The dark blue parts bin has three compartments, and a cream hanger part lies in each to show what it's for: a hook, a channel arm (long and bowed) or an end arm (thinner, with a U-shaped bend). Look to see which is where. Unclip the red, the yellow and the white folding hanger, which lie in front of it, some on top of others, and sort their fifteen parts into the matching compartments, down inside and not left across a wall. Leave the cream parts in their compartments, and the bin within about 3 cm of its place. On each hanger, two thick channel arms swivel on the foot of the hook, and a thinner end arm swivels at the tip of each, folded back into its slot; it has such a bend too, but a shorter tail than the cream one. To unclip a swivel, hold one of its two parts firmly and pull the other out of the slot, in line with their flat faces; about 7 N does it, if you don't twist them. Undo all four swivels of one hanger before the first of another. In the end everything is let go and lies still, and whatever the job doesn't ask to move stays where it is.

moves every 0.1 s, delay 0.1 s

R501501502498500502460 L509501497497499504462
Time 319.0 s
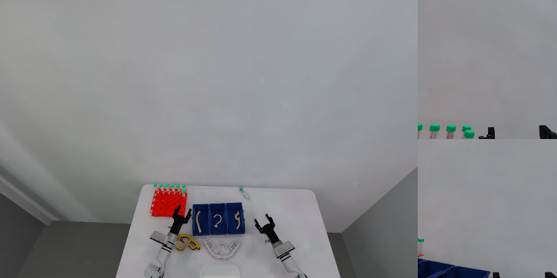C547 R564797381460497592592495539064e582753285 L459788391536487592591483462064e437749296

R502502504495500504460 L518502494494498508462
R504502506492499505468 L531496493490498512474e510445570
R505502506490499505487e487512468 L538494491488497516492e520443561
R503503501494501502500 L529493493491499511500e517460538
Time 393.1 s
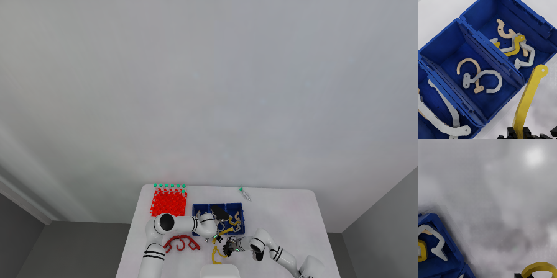C547 R511812345458589517469503405006e588742301 L499804358510598518580503440012e450691329

R497496506500491500495 L468491515499481498490
R496496506501491500495 L469496514498481498490
R496496506500490500495 L471498514498481498490
R496495506500489500495 L472501516498480499490
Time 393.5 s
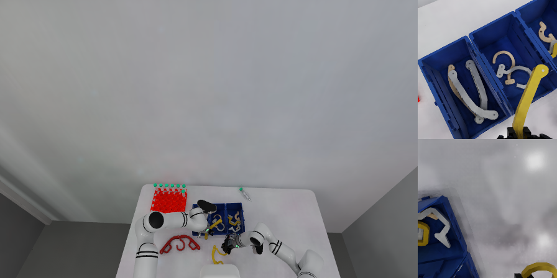C547 R510811346457589512480503402006e588739305 L489802363509598518591499460012e443688329

R497494507500489500495 L474503516499480499490
R497495506500489500495 L478506516499481499490
R497495506500488500495e492494510 L481508516498482499490e492514500
R496495505500488500495e490494510 L488512514498483499490e499519501
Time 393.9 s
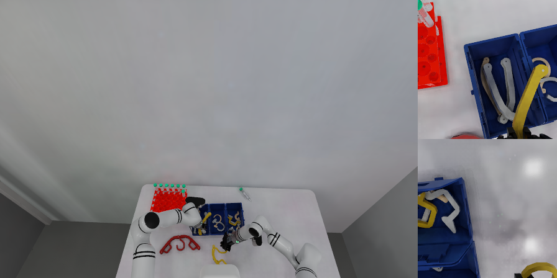C547 R509809349456590503499503400006e585735311 L478804370505598518599497489012e440691328

R494495504500488501495 L493517511498484499490
R494496503500488501495 L502518508497487499490
R496496504500489500495 L507517506497489499490
R496496503500489500495 L509516502498491499490
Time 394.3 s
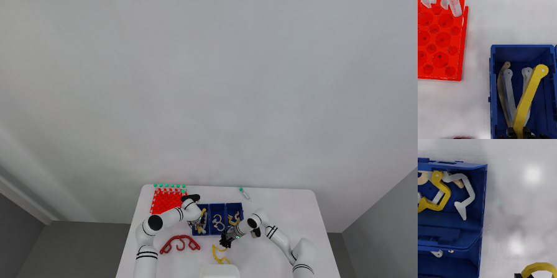C547 R507808350456589496516504401006e581733315 L477810375503599516599495509012e443699329

R496496503500490500495 L507514501498493500490
R496497501499494500495 L505509500498496500490
R496497501499494500495 L504507500499497500490
R497497501500493501495 L504507501499497499490
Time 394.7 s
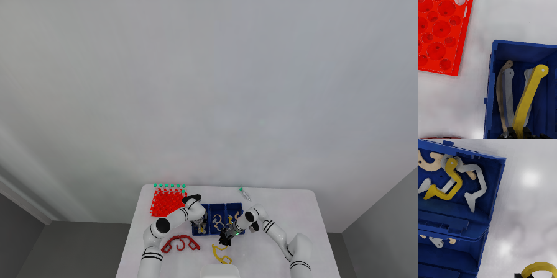C547 R506807351457590491526503403006e578730318 L479813376503599514599495516012e448704328

R497497501500495501495 L503506501
R498498500500495500495 L502506500499498500490
R497498501500494500495 L503506500
R497498501500495501495 L504506500499498500514
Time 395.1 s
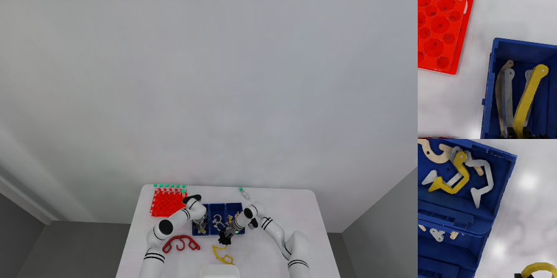C547 R506807351457590488535503406006e575728320 L480816376503599513598495519012e450707328

R497498501500497501495 L504505500499498500509
R498499500 L502503500500499500507
R498498500 L502501500
R498499499
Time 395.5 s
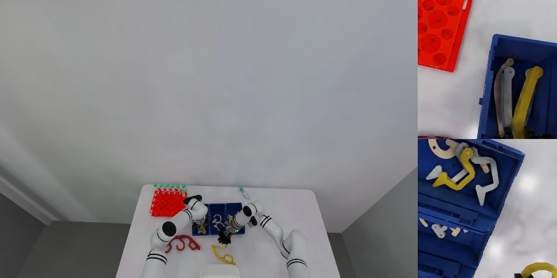C547 R506806351457589487537504407006e574728320 L481817376503599512598495521021e453709327

R499499500
R499499500
hold
hold
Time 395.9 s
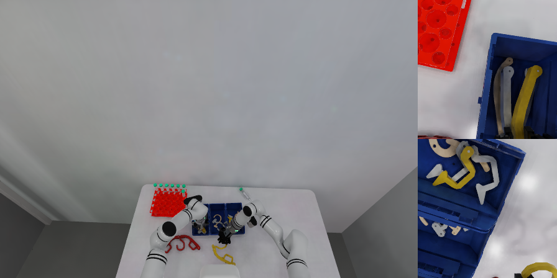C547 R505806351457589486537504407006e574728320 L481817376503599513598495521021e451707327

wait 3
L499492496500505499500
L499485493501511499500
L498480491502515498500
L499479489502518497500
L501481488502520497500
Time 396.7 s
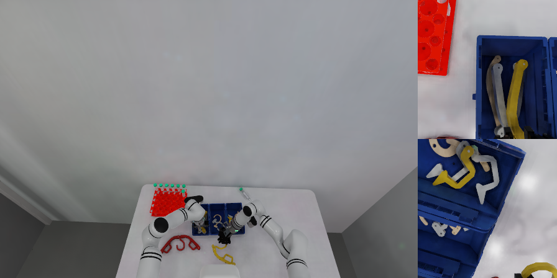C547 R505806351457589486537504407006e574728320 L482811372508599513600492499021e444701328

L502484488502519497500
L505487487501519497500
L505488486501519497500
L507489485502519497500
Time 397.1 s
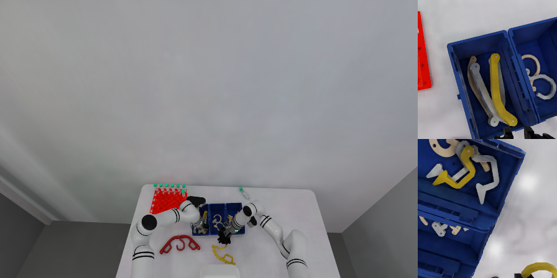C547 R505806351457589486537504407006e574728320 L484805367515598513596489474021e436696328

L507490485502519497500
L508491485501519497509
L507492484501518497509
L507493482501519498507
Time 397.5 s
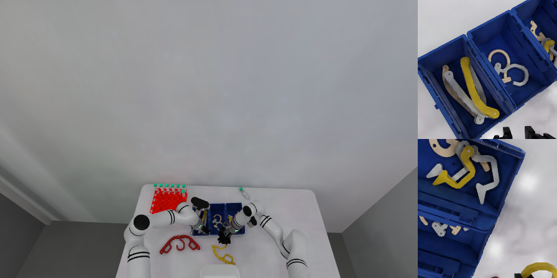C547 R505806351457589486537504407006e574728320 L488801361523597510582486445028e430694327

L507493483501519498500
L507493484501519497500e488506497
L506494483501519497500e488508496
L505497483501518498500
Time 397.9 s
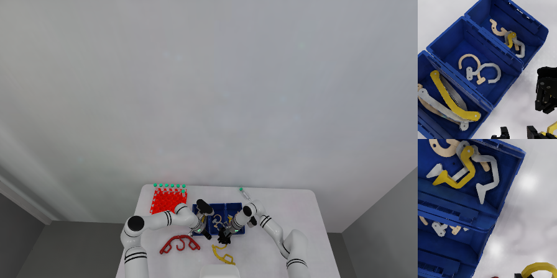C547 R505806351457589486537504407006e574728320 L491798356528596506565485425029e427694326

L506497483501519498500
L507497484501519497500
L506498483500519497500
L506499483500519498500
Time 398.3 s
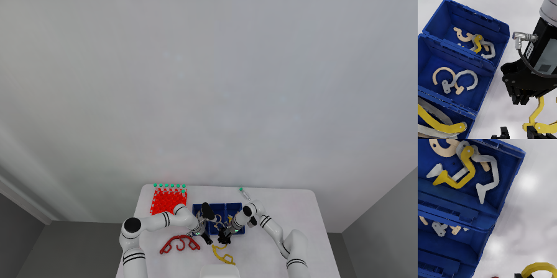C547 R505806351457589486537504407006e574728320 L494797349533595499537486408029e425697325

L507499485500519498500
L507500486501519497500
L506501486501518497500
L505501486500519497500
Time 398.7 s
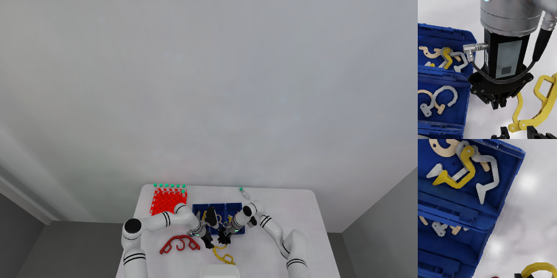C547 R505806351457589486537504407006e574728320 L497796344534594492509488401029e426699325

L506501488500519497500
L505502489500519498500
L505502488500519498500
L506502489501519497500
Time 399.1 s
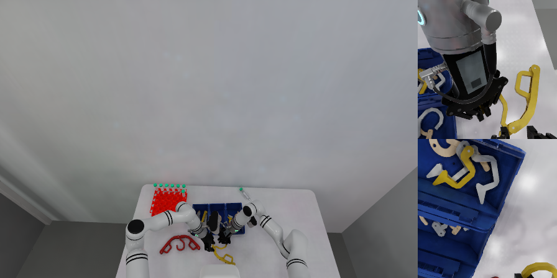C547 R505806351457589486537504407006e574728320 L498797341534593484481490402029e428703326

L505502490501519497500
L504503491501519498500
L505503492501519498500e515512501
L505502492500520497500e517512501
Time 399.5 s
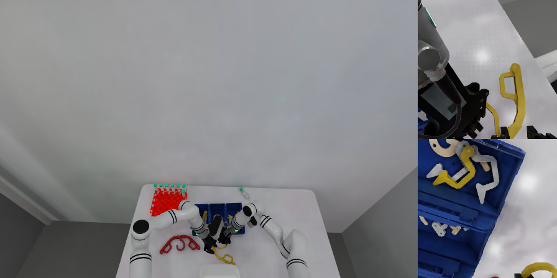C547 R505806351457589486537504407006e574728320 L500797338532592477453494412029e433705326

L503504492500520498500
L503503493500518498500
L505502493501517497500
L503502495500513498500
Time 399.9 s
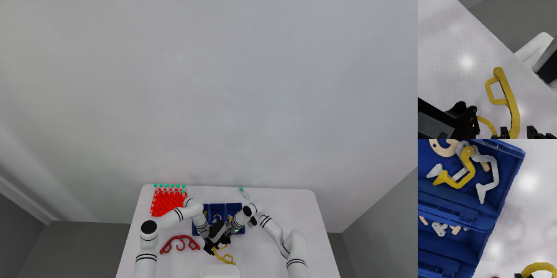C547 R505806351457589486537504407006e574728320 L500799337528591471431498427029e439708327

L502502496500510499500
L502501497500505500500
L502500496
L501500498
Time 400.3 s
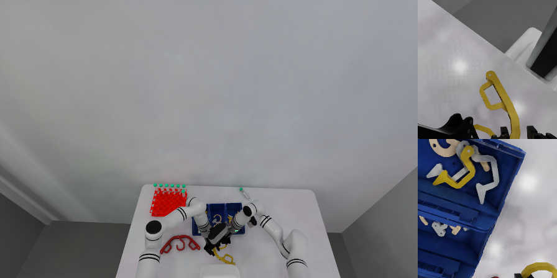C547 R505806351457589486537504407006e574728320 L501799336526591469426499433029e443709327

L500500498
L500500498
L500500498
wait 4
L502505497
L504509496
L504513495
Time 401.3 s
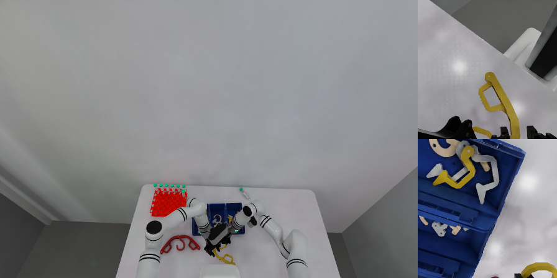C547 R505806351457589486537504407006e574728320 L501800335526591468425498434029e443709327

L504513496
L502509498
L502506499499499500494
L501507500499499500494
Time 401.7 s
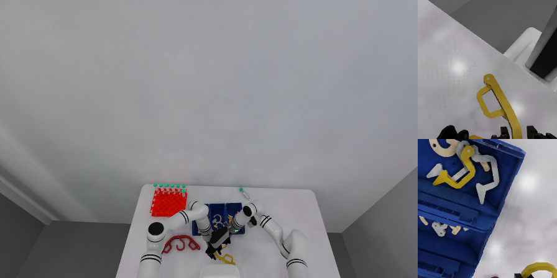C547 R505806351457589486537504407006e574728320 L503805333526591468425498434028e444712326

L501505499500499500472
L501502500500499500475
L500500501500499500487
L500500502500499500489
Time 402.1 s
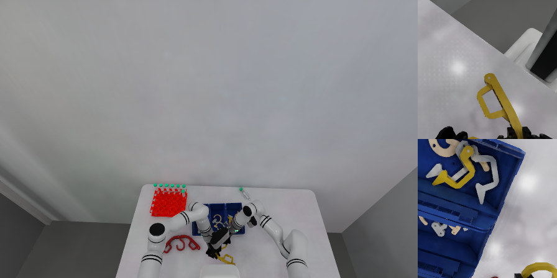C547 R505806351457589486537504407006e574728320 L503806333526591467425498434012e445713326

L500500502500500500489
L500500502500500500489
R501500501499502500495
R501500501499505500495
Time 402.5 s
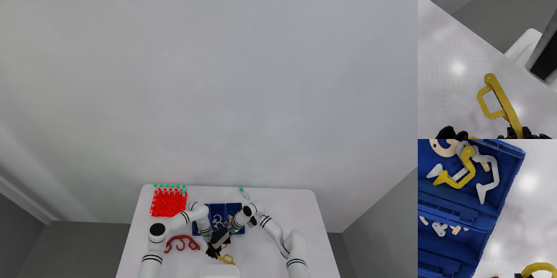C547 R505806351457589486537503407006e574728320 L503806333526591467425498434012e445713326

R501500503500507500495
R501500504500508500495
R501499506500507500495
R500499509501506501495
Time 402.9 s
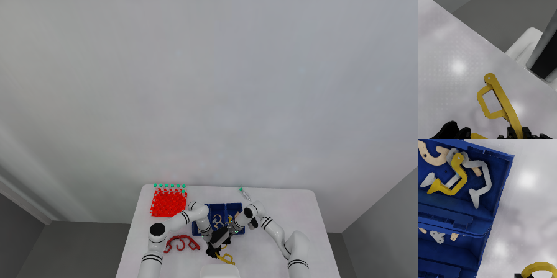C547 R506806351457589489528501404006e576729319 L503806334526591468425498433012e445713326

R499499510501505501495
R499499510501504501495 L500499498
R500499507 L500499498
R501500503
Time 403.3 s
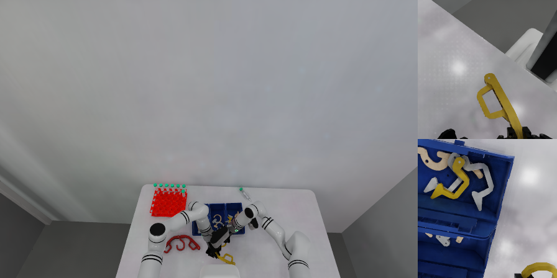C547 R505806354455589491523503403006e576729319 L503806333526591467425498434012e445713326

R501500502
R501500502
R501500502
hold
hold
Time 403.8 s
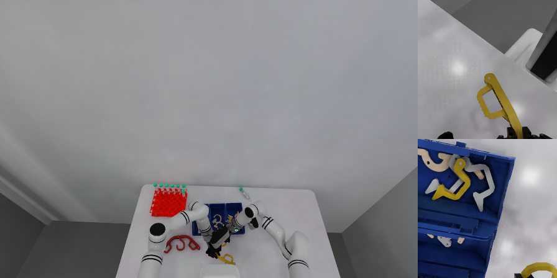C547 R506806355455589492523503403006e576728319 L503806333526591467425498434012e444713326

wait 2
R501496509503504498495 L498501501500498500490
R501492518505509496495 L496501502500496500490
R501488526508512495495 L493502504501494500490
R502486530510513494495 L491503505501493500490
R503487531511513494495 L490504505501492499490
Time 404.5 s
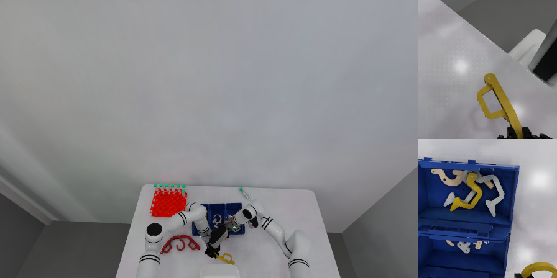C547 R506802365461592508505511401006e576727321 L501806334528591470430498428012e440713326

R502489530511514493495 L490503505500491499490
R502492528510515493495 L488503505500491499490
R501494526510513493495 L489504506500490499490
R502498523509513493495 L488504505501489500490
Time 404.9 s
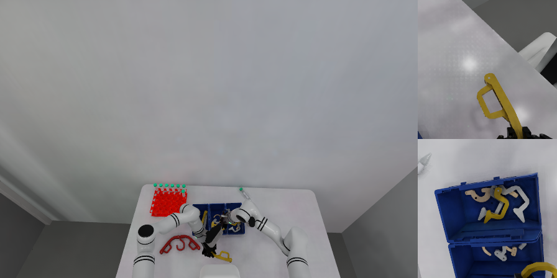C547 R508798378475592530484526405006e572725322 L497807335533590473440499420012e432714324

R501501522509514493495 L487504505501489500490
R502505519509515492495 L486504505500489499490
R501508516508514492495 L485505506500488499490
R499512512507514492495 L485505505501487499490
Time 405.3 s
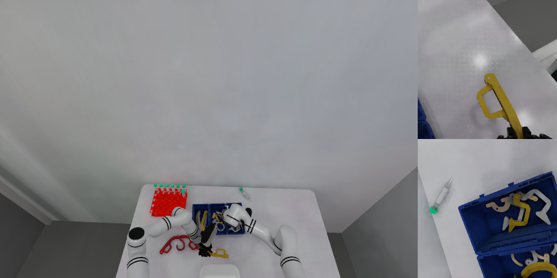C547 R510799387492589545466540415006e561724323 L492809337538590479454499411012e424714321

R498516509507514492495 L485505505501486499490
R493519503505510494495 L486505505500487499490
R491520500504508495495 L488505505500488499490
R493519498503505497495 L491503504500489500490
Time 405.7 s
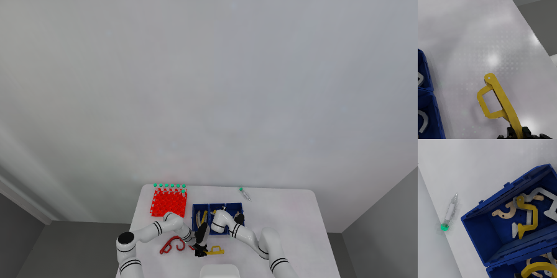C547 R510806391509585553455551426006e547725320 L488810339542590487471500404012e416714317

R493518497502502498495 L493503503501490500490
R497517497 L495502503501492499490e489504491
R498515497501500500495 L495502502500493499490e490504492
R499510497 L497501501500495500490
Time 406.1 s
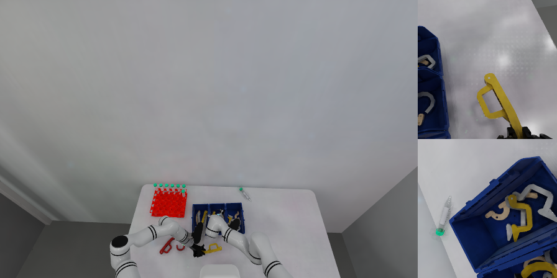C547 R509812391511583555454553429006e541727317 L485811340544589493483500401012e412715314

R500509497501499501495 L499500501500495500490
R500509498501498501495e506501502 L500500502501495499490
R501509497e505498503 L499501502501496499490
R501506500500498500495 L499501501500497500490
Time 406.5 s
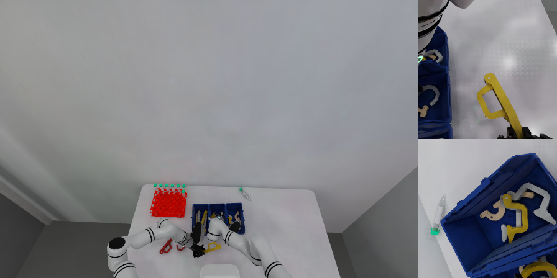C547 R509815390510583556454553429006e542728316 L485811340545589496490501401012e410715313

R499505500 L500500502500497500490
R501507499500498501515 L501500502500497500490
R501508498500498501515 L501500501500497500490
R501506498500499501512
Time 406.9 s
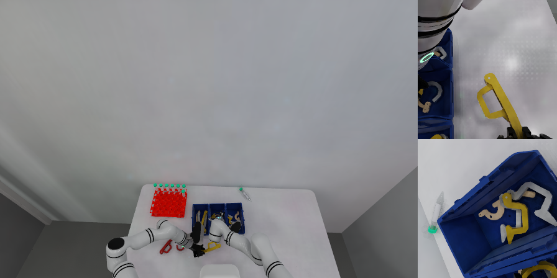C547 R509817390507582556456553428012e543728317 L485811340545589497494500400012e409715313

R501502499
hold
Re498496502
Re498497501
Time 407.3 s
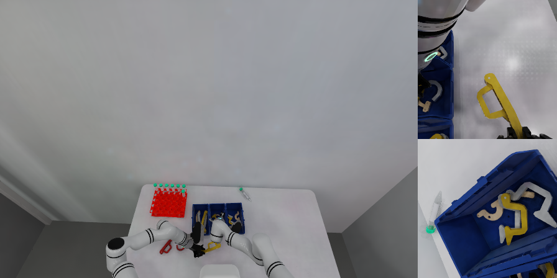C547 R509818390507582556455553428019e544729317 L485811340545589498494500400012e409714313

hold
hold
R500502498
R500502498
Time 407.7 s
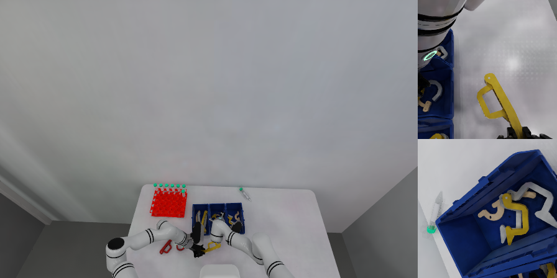C547 R509817390506582557456553428019e544728317 L485811340545589498494500400012e409714313

hold
hold
hold
hold
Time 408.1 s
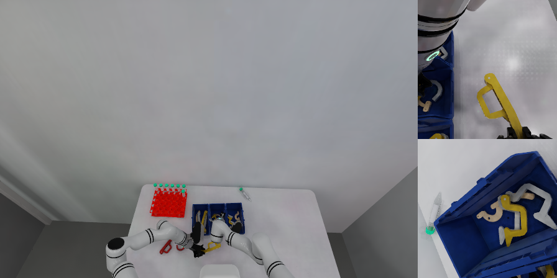C547 R509818390507582556456553428019e545728318 L485811340545589498494500400012e410715313

R496491495498497499500 L503500501
R493482489496494499500 L507500502
R497474487494492499500 L512500504
R504473484493491499500 L515500504
R511475484493490500500 L518500504
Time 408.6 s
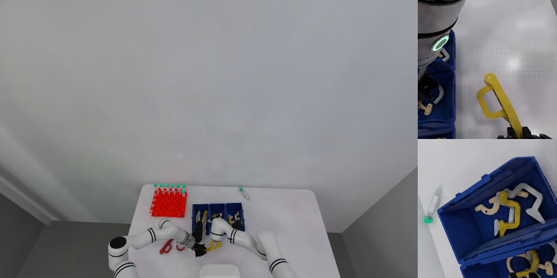C547 R506809383501587550466547419019e552724321 L489811342545589498495500400012e412715315

R516478483492489500500 L519499504
R521483484492489499500 L520499504
R521487484492489499500 L520500504
R522493483491489499500 L521500504
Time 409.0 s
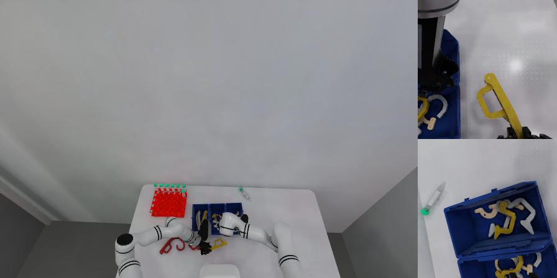C547 R511802375494592539482537409019e565720325 L496811344545589498495501400012e418716318

R522496484491489499500 L522500504
R520499485491489499500 L522500503
R518501485491489499500 L522501503
R516502486491489499500 L521501503
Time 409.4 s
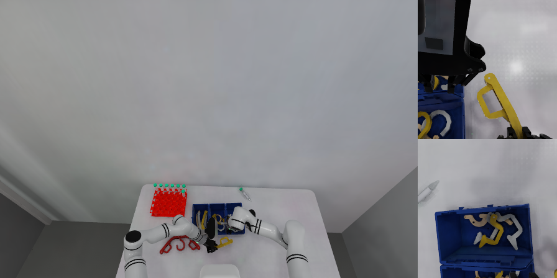C547 R517802369490596526498526404019e573717326 L503811346545589498495501400012e423716320

R514503488491489500500 L520500503
R509502494494494500500 L513499501
R508503495495495500500 L511499500
R507503493494491499500 L511500501
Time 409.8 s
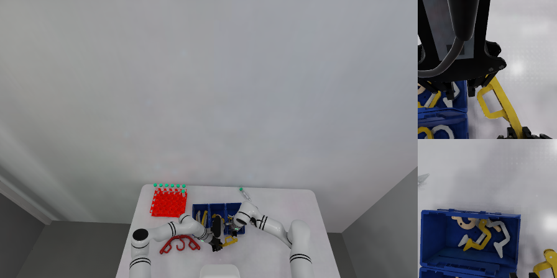C547 R521803364488598514512516402019e577716325 L509811347545589498495501400012e429717322

R507502495495494499500 L510500501
R505502496495495500500 L509500500
R505503495494493500500 L508500500
R504502497496495499500 L507500500
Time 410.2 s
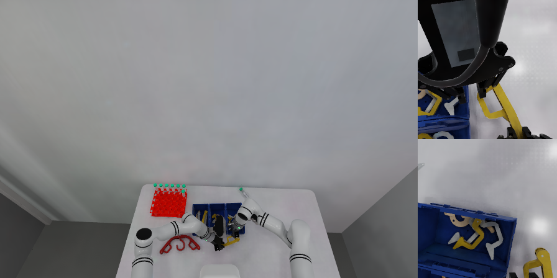C547 R524805361488599504524507403019e576715326 L512811348545589498495501400012e432717323

R501501497496495500500 L506500500
R501502495495493500500 L507500500
R503503495495494499500 L508499500
R502503495496495499500 L506500500
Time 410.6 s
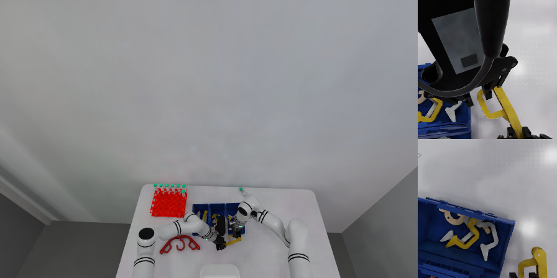C547 R525806360488599497532501405019e574715326 L514811349545589498495501400012e434718323

R501502497497497500500 L504500499
L502500498
L502500499
L502500499
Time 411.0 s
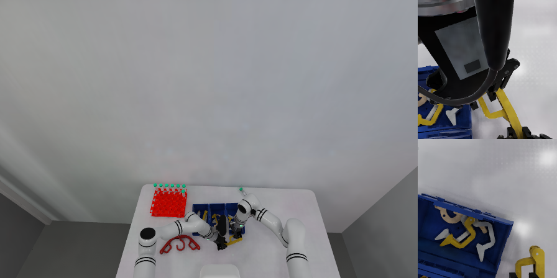C547 R526806359489599494534498406019e572715326 L515811349545589498495501400012e435718323

L501499499
L501499499
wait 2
R499505500
R498510500
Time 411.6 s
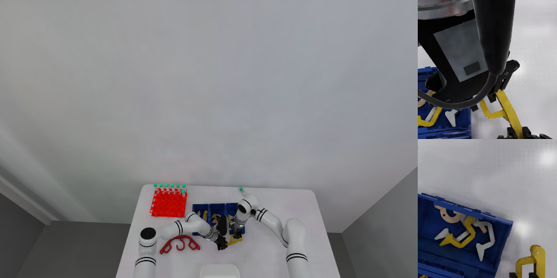C547 R525806359489599494534498406019e572716326 L515811349545589498494500400012e436718323

R498514500
R499516499
R500513499500499499493
R500510499500499499493
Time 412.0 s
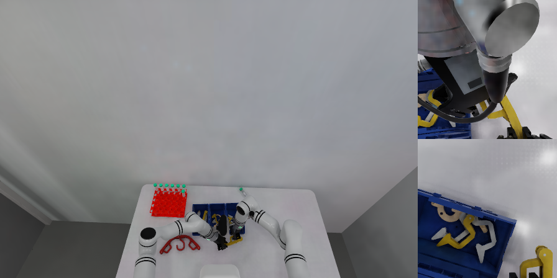C547 R524812359489599494535498406018e570718326 L515811349545589498494500400012e436718323

R500505501500500500482
R500502501500500500486
R501501501500501500494
R501501501500500500494
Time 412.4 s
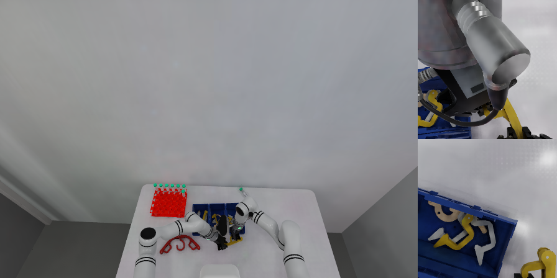C547 R524813359489599493535498407007e569719326 L515811349545589498494500400012e436718323

R501500501501500500494
R501500503501503500494
R502500506500506500494
R502500509500507500494
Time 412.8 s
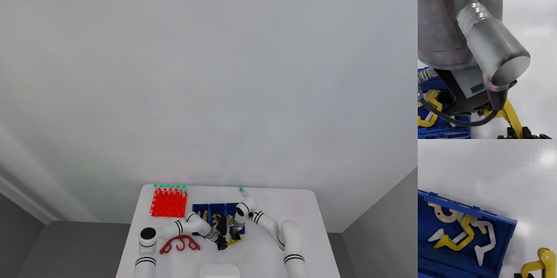C547 R524813359488599494532498405007e568719326 L515811349545589498494501400012e436718323

R502500511501507499494
R502500509501505500494
R502500510502504500494 L500500497
R503500512502505500494 L500501496
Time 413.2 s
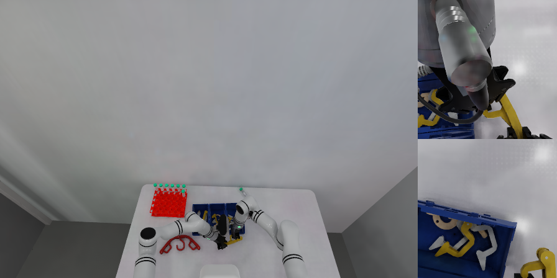C547 R525813360488599493527497404007e567718326 L515811350545589499495501400012e436718323

R503500514502505500494 L501501496
R503500516502504499494 L501501495
R504499516503504499494 L501501493
R504499514503503499494 L501501491
